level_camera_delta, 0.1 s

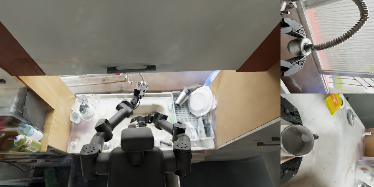R -71 1494 461, -77 62 -16, -21 0 98, 86. L 53 1265 807, 37 18 91, 92 6 -38, 48. Camera 1561, 1 88 48, 100 -1 0

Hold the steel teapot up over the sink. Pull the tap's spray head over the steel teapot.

R500500500500500500459 L480500477500492499455
